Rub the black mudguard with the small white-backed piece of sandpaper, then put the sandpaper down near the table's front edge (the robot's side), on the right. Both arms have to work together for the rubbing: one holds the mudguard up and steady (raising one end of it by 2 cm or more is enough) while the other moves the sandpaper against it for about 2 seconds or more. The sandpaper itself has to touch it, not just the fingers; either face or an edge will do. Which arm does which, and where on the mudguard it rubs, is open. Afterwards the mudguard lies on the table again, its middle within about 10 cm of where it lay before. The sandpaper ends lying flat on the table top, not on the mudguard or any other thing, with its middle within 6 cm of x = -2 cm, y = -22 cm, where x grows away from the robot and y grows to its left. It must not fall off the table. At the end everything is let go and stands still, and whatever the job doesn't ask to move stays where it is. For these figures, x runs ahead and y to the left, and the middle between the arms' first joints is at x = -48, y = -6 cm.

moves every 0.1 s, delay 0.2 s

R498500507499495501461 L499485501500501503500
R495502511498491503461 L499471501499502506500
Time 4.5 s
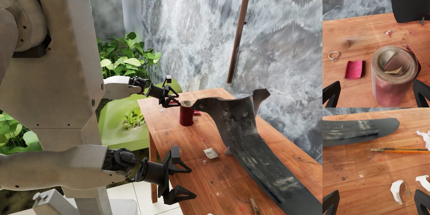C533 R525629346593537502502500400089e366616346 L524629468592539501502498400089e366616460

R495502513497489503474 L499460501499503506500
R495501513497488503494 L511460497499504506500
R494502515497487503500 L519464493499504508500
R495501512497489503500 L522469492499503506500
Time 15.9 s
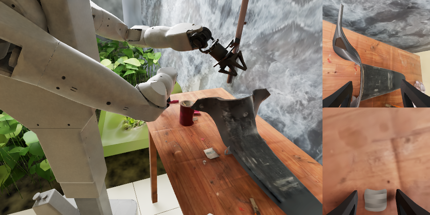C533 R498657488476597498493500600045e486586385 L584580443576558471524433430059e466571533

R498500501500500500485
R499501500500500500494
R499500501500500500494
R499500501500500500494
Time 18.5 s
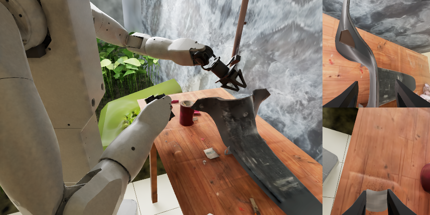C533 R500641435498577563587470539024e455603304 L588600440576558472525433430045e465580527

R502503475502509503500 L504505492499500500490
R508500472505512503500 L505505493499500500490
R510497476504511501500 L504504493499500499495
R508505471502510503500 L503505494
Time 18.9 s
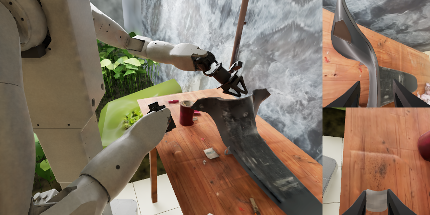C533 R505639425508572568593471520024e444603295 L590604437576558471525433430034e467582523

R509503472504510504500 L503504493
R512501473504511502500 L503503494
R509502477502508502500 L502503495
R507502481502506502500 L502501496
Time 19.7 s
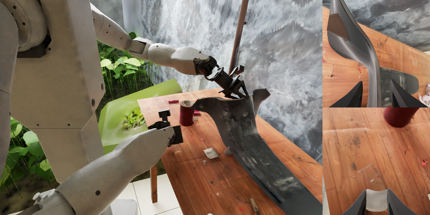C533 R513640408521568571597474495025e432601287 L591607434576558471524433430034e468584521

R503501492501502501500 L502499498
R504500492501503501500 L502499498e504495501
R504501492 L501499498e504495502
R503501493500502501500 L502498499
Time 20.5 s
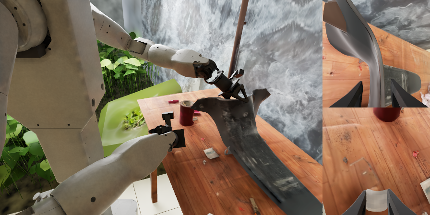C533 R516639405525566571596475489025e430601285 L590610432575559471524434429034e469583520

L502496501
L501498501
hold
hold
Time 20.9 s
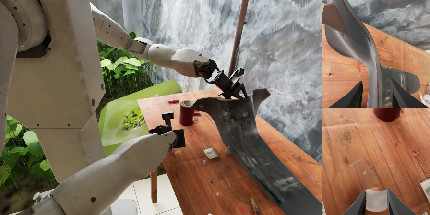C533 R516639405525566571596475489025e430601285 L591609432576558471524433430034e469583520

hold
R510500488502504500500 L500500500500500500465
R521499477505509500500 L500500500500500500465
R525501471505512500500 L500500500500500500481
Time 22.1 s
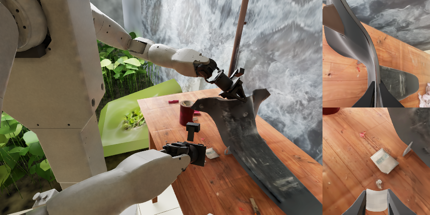C533 R539637384547557567587483453025e424602286 L591609432576558470524433430005e469583520

R529497491506512502500
R530496493505512502500e504515524 L501497498501500501496
R532495494505512502500 L501495497
R532495496506511502500 L501493496
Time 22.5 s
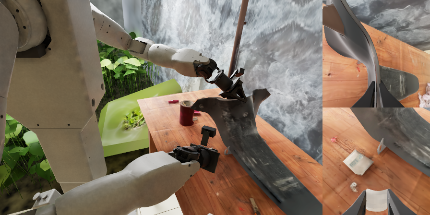C533 R550636379556555562578489438025e426606292 L591609432576558470524433430005e469583520

R533495498506511502500 L502492496502501500496
R537492496505512501500 L503490495
R536491498505511501500 L503488494
R535491499506511501500 L503489493
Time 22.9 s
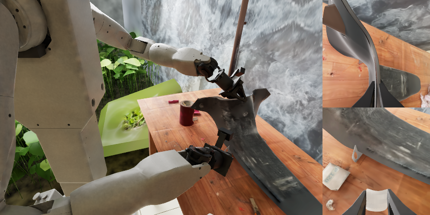C533 R563635376565552555567496425025e430611302 L591608432575560472526435429005e470582520

R536492499506512502500 L503488493501500499496
R535493499506512502500 L503488493e509493498
R536492500506511502500 L503487492501501499496e509492499
R537492500506512502500 L504485493
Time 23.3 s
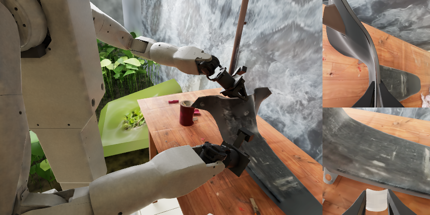C533 R577632374572550547553503415025e436615313 L592606431574562473527436428005e472581519

R536492499505512501500 L503486494
R535491501505511501490 L503486492501500498496
R531494502505509502504 L503485491
R528495500505508501500 L503485492
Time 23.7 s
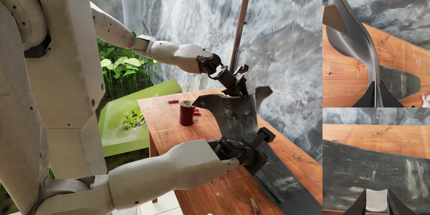C533 R591630372579549537538510408025e444616325 L592604430574563475527438426005e474580519

R520495501503506500500 L503487493500501498496
R511504503502504500500 L503486493e508491500
R506509506 L503485492e509490500
R504511505e504499501 L504485494
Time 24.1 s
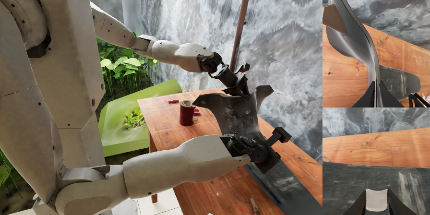C533 R600628372581549532529514405025e450616332 L592603428574563476527439425005e475579518

R503510503e503499499 L504486495500501498496
R503508503500500501500 L504486495
R503503501 L504486496
R502503502 L504488496
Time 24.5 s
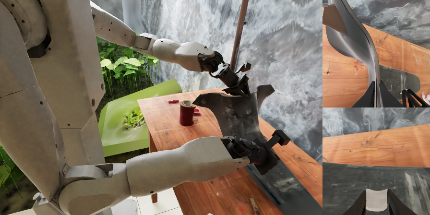C533 R600634374581549532528515405025e451616334 L592602427573564476527440424005e477577518

R501504502 L503489496
R500507502 L503489496
R500505501 L504489496e505493501
R500502501 L503489496e505493501
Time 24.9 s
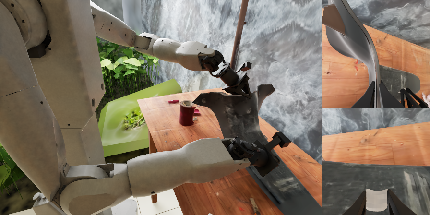C533 R601635373581549531527515405025e451616334 L592601427573564476527441424005e477576518

L504490497
L503493499
L502496499
L501497500
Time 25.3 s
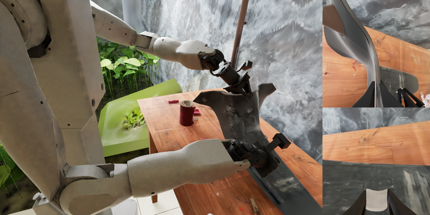C533 R601635373581549531527515405025e451616334 L593600426573563475526440425005e478575518

hold
hold
hold
hold
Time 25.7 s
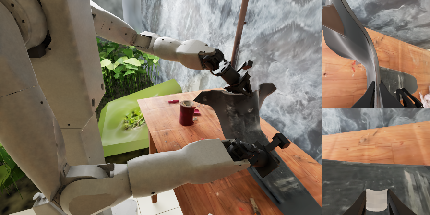C533 R601635373581549531527515405025e452616334 L593599426574563475526440425005e478575518

hold
R503511499501501500500
R505522499502501500500
R506524490
R506516481
R506509476499501500490
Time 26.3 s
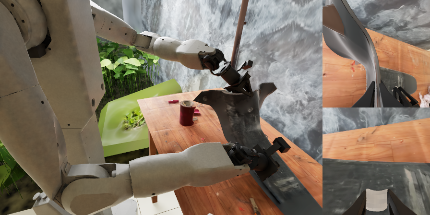C533 R603641373582547532527518405025e452615334 L593599426574563475526439425005e478575518

R506507475
R502505486498502501504
R497501502
R492498522
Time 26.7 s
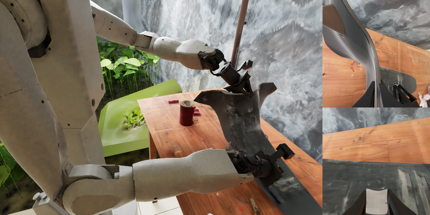C533 R605642368582547533528518406025e453615334 L593599426574562475526439425005e478575518

R489496532
R491497529
R493498523
R495498516
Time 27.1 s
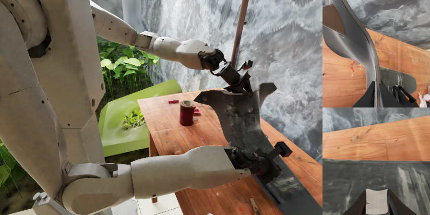C533 R603641375582547531526517405025e452616336 L593599426574562475526439425005e478575518

R497501503
R500504491
R505507475
R508508466
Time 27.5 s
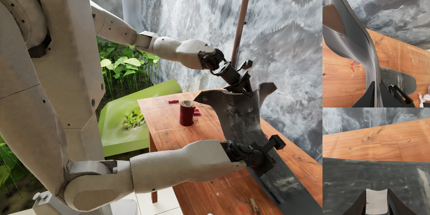C533 R602640378582547532527517405025e452616337 L593599426574562475526439425005e478575518

R506507470
R505509469497503502500
R504506478
R500503495
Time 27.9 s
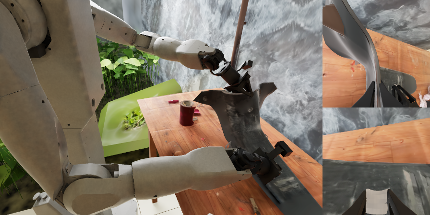C533 R605642368582547532527518405025e453615334 L593599426574562475526439425005e478575518

R497500508
R493497523
R490495534
R491497529
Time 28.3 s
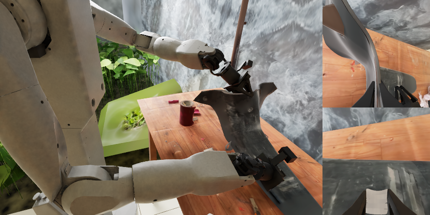C533 R605642367583548529525516404025e453615334 L593599426574562475526439425005e478575518

R493498523
R494498516
R497501502
R500504490
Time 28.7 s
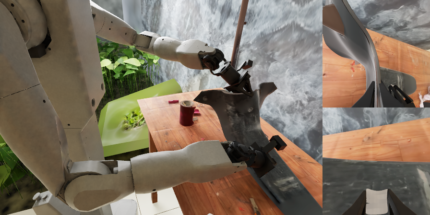C533 R603640378582547532526518405025e452616338 L593599426574562475526439425005e478575518

R505506475
R509508466e505496488
R507508470e503497492
R505509471497503501500
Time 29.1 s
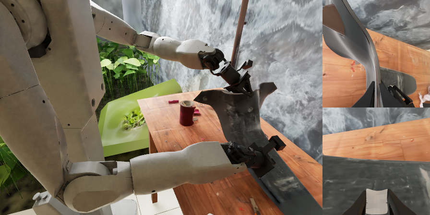C533 R603641376581546537530521407025e452616336 L593599426574562475526439425005e478575518

R503505481
R500503496
R497500507
R495498516
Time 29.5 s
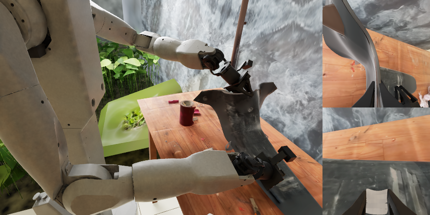C533 R605643367582547533528518406025e453615334 L593599426574562475526439425005e478575518

R494498518
R493498522
R493498519
R495499513
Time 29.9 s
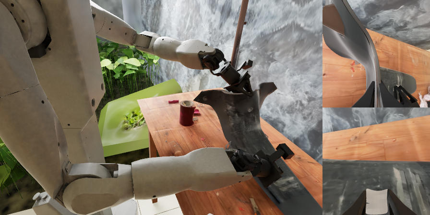C533 R604642371583547531526517405025e452616336 L593599426574562475526439425005e478575518

R496500510
R496500510
R496500511
R495500511
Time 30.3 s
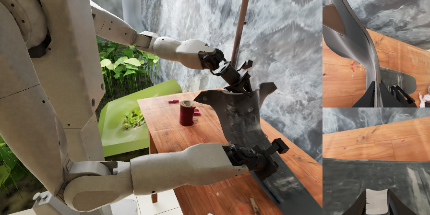C533 R603641375583547531526517405025e452616338 L593599426574562475526439425005e478575518

R495500511
R497500507
R498501504
R498501502
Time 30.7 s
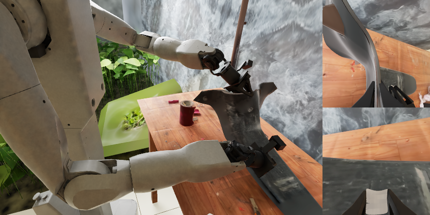C533 R602640378583547531526517405025e451617339 L593599426574562475526439425005e478575518

R498501502
R498501502
R499501502
hold
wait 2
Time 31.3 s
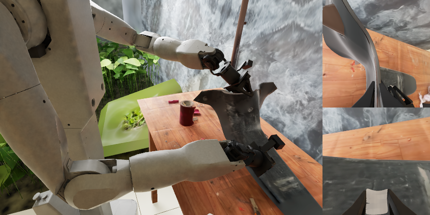C533 R602641378582548531526517405025e450617339 L593599426574562475526439425005e478575518

hold
R491488499499498501500 L500503502
R481476497498497502500 L499506503499499500496
R482475496498498501500 L499506503
R478488490495496503490 L498508503498500500496
R469499490493492506504 L498508504
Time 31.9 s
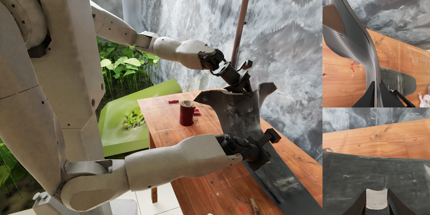C533 R596633381580550534530516406025e448618337 L593600426574562475526439426005e478575518

R472502486493493505500 L498507504
R472501487493493505500 L498507504
R468500489492491506490e491492459 L498509505499500501496
R472498492493492504504e493491460 L498509505
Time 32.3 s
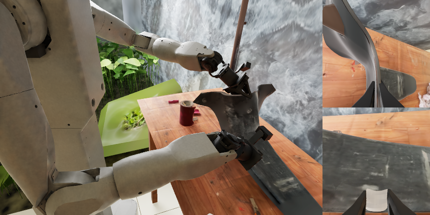C533 R585635376572560535537510408025e443617327 L593601427575561474525437426005e476576519

R472499488493492505500 L498510505499500501496
R469500485492492506500 L498509505499499500496
R473500487493493505500 L497509505
R472501490493492504500e499478452 L497510505499500501496
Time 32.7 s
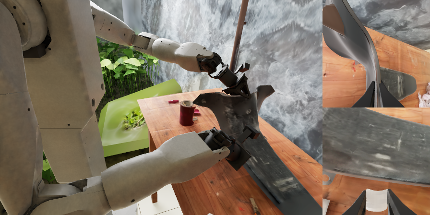C533 R571635375561569538548506413025e440614314 L592603428575560472525436427005e475577520

R467503490493492505490e505466438 L498509506
R466502491493491506504e510458433 L498510506
R466499481490491505500e512451431 L498510505499500501496
R465498477489491505500e513446433 L497511506
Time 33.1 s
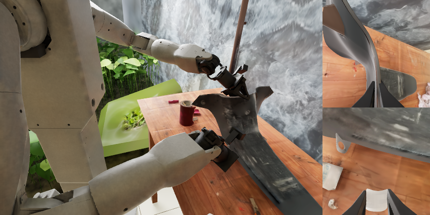C533 R558640377550576541557506418025e439607300 L592605430575559471525435429005e474577521

R462500479490490506500e511447440 L497512506
R458504481490489507500e509448446 L497512506500499501496e492508500
R458504480490490506500e508450453 L497512506e492509499
R465502480491492505500e508455462 L496513505500499501496
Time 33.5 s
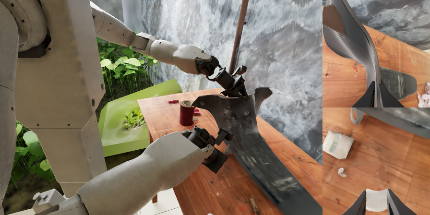C533 R545641373540584538566502425025e442593282 L592606431576559471524433430005e472578522

R483496484494495502500e508467475 L496511503
R494493488496497500500 L497509502
R494495492497497500500 L497507501
R489498496497497501500e506482489 L497507500
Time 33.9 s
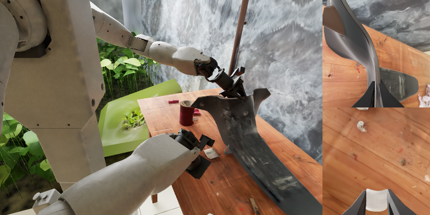C533 R533644367530590532572500431025e445581271 L592608432576558471525433430005e471580522

R488500497498497502500e507481489 L497507501
R496495494498498500500 L497507501
R504492492 L498506500
R500495496499499499500 L498505500
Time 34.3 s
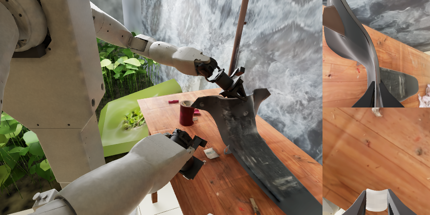C533 R526646368525592531576502435025e446576269 L592608432576558471525433430005e470580522

R496498498499498500500e509483493 L498504501
R497498497498498500500e512480492 L498504501e497505498
R499495496e511480492 L499503500e497505497
R508490495
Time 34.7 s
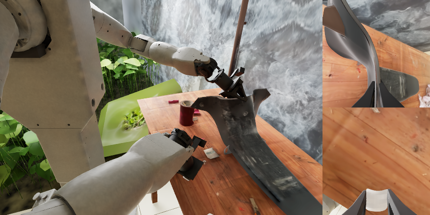C533 R522648368522593530578502437025e447573267 L592608433576558471525433430005e470580522

R510491496 L499503499
R505495498
R503497500
R503497500
